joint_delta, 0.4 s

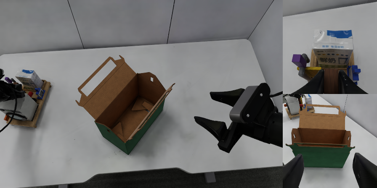R joints 3 50 -71 40 71 -49, 192 -168 404, 57 65 -51, 78 -63 6, 60. L joints 30 99 -61 -54 31 79, 422 419 140, 67 -12 -74, -19 -98 0, 16. Camera 12 -15 845, 45 -2 -89, -5 -100 0

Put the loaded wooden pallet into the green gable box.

R500500500500500500499 L504493503483501526484
